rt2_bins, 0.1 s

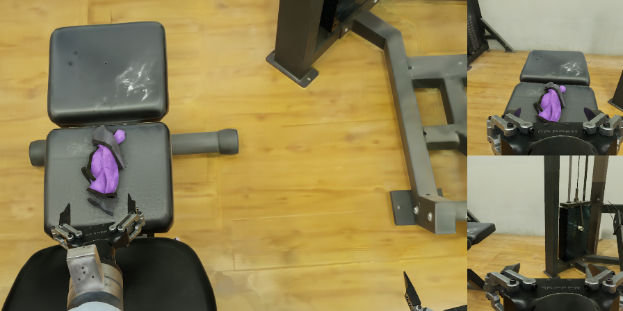R 424 -208 125, 96 15 -25, 15 -99 -1, 104. L 583 318 99, 86 9 -49, 10 -99 0, 97. Camera 177 126 1088, 43 -3 -90, -8 -100 0

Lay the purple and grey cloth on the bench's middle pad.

1 128 128 128 128 128 128 0 128 128 128 128 128 128 16
